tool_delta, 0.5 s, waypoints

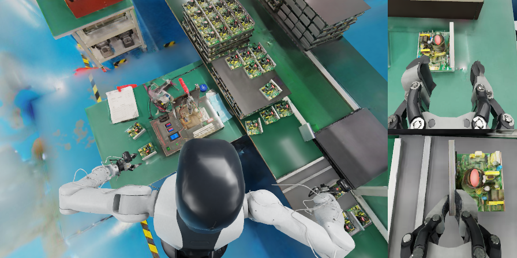R 859 1143 -24, 64 67 37, 49 0 -87, 8. L -382 1200 158, 72 53 45, 54 0 -84, 59. Camera 1299, 0 95 31, 100 -1 0

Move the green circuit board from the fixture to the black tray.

R503518509496500504492 L500500500500500500501
